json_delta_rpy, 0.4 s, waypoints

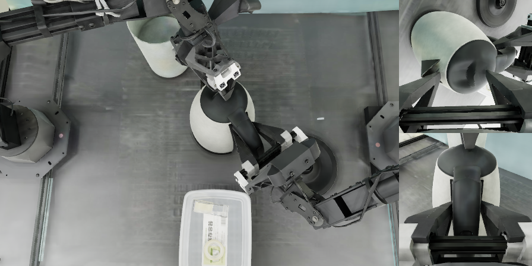R -14 -63 178, 76 60 -26, 62 -78 1, 30. L 69 -2 222, -33 -32 -89, -68 -57 46, 64. Camera -167 -3 804, 23 5 -97, 2 -100 -5

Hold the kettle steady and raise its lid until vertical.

{"right": {"position": {"x": 2.3, "y": 2.3, "z": -0.6}, "rotation": {"roll": -0.5, "pitch": 0.1, "yaw": 0.4}, "grip": 0.00}, "left": {"position": {"x": -19.8, "y": -11.6, "z": -6.0}, "rotation": {"roll": 4.1, "pitch": -4.0, "yaw": -1.3}}}
